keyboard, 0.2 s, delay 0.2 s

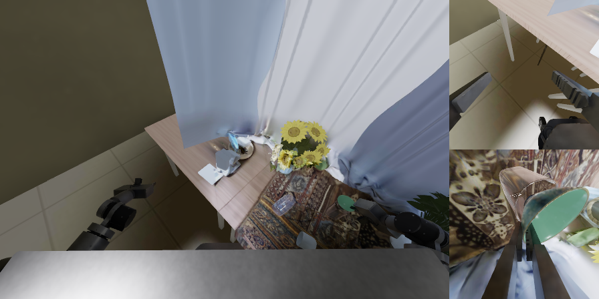R 622 738 269, 1 81 59, -68 -43 59, 4. L -426 757 410, 0 70 72, 100 -2 3, 78. Base. Camera 870, 0 75 66, 100 0 0

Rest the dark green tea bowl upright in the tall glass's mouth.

R> f2 x4 L> x1
